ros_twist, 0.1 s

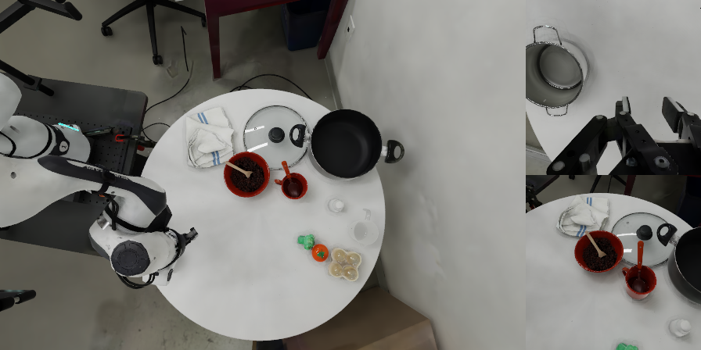R 481 -220 131, 4 1 -100, 70 71 4, 38. Camera 710 -95 1026, -3 14 -99, 98 17 -1

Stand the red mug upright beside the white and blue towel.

twist: {linear: {x: 0.223, y: 0.167, z: 0.002}, angular: {x: 0.00, y: 0.00, z: 0.00}}
gripper: {position: 0.038}
